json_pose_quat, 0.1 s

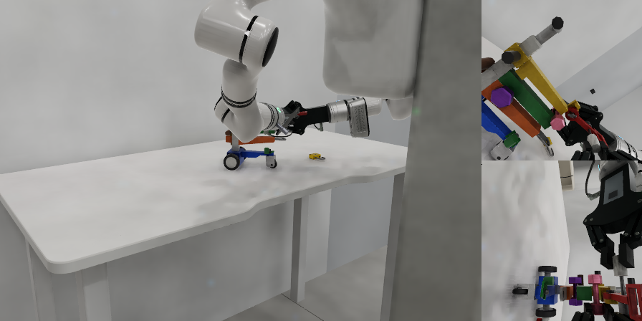R 337 -65 124, 62 77 -17, 14 10 98, 19. L 263 -40 145, 39 -91 -16, -47 -34 82, 13. Camera -465 763 318, 73 -63 -26, -65 -76 0
{"right": {"position": [0.337, -0.065, 0.124], "rotation": [0.199, 0.269, 0.715, 0.614], "gripper": 0.019}, "left": {"position": [0.263, -0.040, 0.145], "rotation": [0.569, 0.757, -0.074, 0.313], "gripper": 0.013}}

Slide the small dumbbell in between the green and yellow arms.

{"right": {"position": [0.348, -0.056, 0.125], "rotation": [0.199, 0.270, 0.715, 0.613], "gripper": 0.000}, "left": {"rotation": [0.568, 0.758, -0.074, 0.313], "gripper": 0.000}}
